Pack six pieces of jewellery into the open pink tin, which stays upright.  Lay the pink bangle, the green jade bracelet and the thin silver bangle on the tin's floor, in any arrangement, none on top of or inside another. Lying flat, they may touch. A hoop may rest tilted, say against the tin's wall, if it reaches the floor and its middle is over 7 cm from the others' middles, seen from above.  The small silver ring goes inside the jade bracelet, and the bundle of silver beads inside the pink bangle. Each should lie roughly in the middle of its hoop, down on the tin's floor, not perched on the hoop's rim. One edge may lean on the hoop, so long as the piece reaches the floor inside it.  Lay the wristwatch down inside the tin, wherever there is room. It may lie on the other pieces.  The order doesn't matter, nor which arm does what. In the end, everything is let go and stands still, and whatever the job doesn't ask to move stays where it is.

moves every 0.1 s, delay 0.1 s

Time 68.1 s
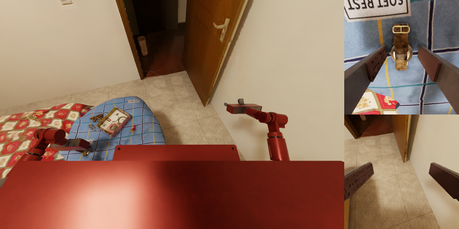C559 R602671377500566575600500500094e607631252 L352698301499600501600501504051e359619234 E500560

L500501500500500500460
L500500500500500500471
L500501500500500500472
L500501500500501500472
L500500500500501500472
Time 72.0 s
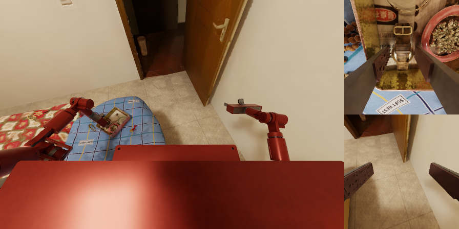C559 R602671377500566575600500500094e607631252 L368700349499600503586502449040e368609281 E500560

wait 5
L501489499
L502478499
L504462498
L506451496
L509447498504500498540
L513446500506500496540
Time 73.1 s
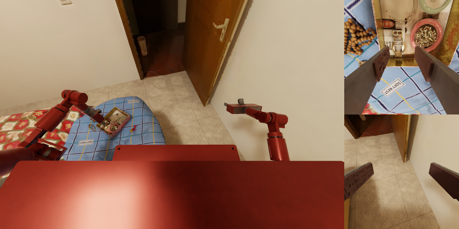C559 R602671377500566575600500500094e607631252 L371682349500600505586502449048e364608279 E500560

L517455501505500496538
L521465500504500497518
L516476500503500498500
L512485501
L506493501
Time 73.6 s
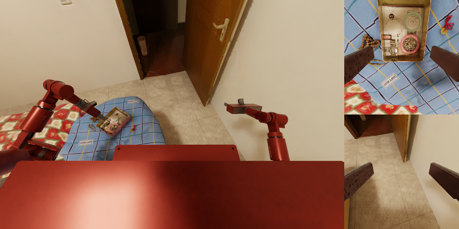C559 R602671377500566575600500500094e607631252 L379662349505599513586502450093e361606277 E500560

L502498501
hold
hold
hold
hold
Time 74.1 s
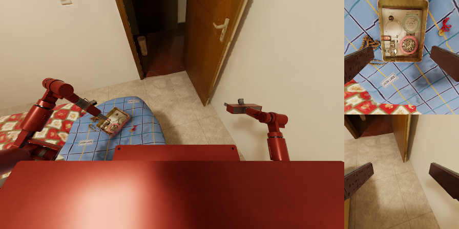C559 R602671377500566575600500500094e607631252 L380661349505599513586502450093e361606278 E500560

hold
hold
hold
hold
hold
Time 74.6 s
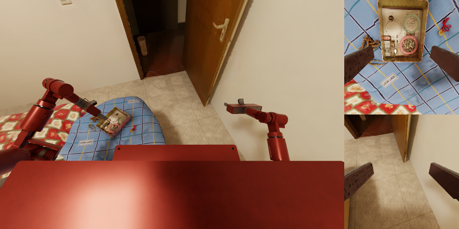C559 R602671377500566575600500500094e607631252 L380661349505599513586502450093e361606278 E500560

hold
hold
hold
hold
hold
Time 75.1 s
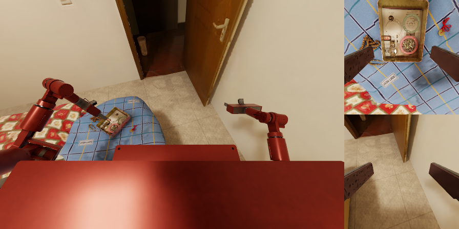C559 R602671377500566575600500500094e607631252 L380661349505599513586502450093e361606278 E500560

done
